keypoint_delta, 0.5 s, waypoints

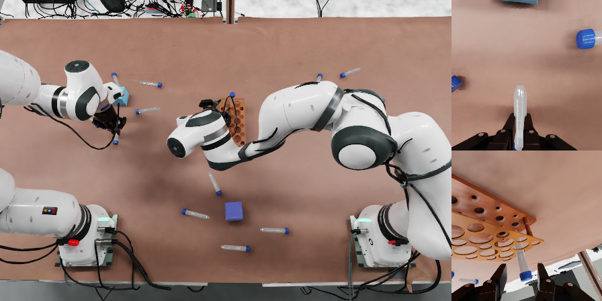R -20 937 530, 36 59 72, -77 -26 59, 42. L -460 1011 458, -2 99 -16, 100 3 2, 13. Camera 1045, -1 94 35, 100 1 0

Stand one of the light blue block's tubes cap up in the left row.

R512488486493507496503508494 L500489490495500502521501500
